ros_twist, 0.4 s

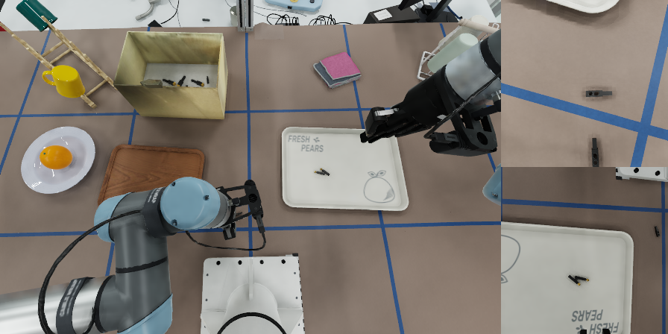R 380 -274 230, 0 26 -97, 2 97 26, 17. L 242 50 34, 2 -10 -99, -97 -24 0, 20. Camera 189 -7 648, 30 -1 -95, -3 -100 0

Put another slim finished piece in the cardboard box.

right_twist: {linear: {x: 0.000, y: 0.000, z: 0.000}, angular: {x: 0.00, y: 0.00, z: 0.00}}
right_gripper: {position: 0.017}
left_twist: {linear: {x: -0.002, y: -0.022, z: -0.017}, angular: {x: 0.00, y: 0.00, z: 0.16}}
left_gripper: {position: 0.020}
